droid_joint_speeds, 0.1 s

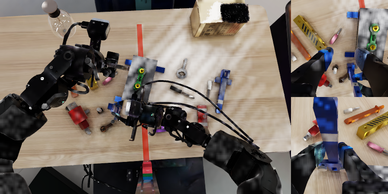R joints 27 21 -68 67 20 23 10, 263 91 106, 25 90 -35, 97 -26 2, 18. L joints -63 -35 66 86 -64 30 72, 385 99 207, 38 -12 -92, -27 -96 1, 34. Camera 154 1 750, 22 -2 -98, -5 -100 1

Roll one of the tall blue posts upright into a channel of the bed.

[0.03, -0.02, 0.04, -0.05, 0.05, 0.04, -0.06, 1.00, 0.00, 0.00, 0.00, 0.00, 0.00, 0.00, 0.00, 0.64]
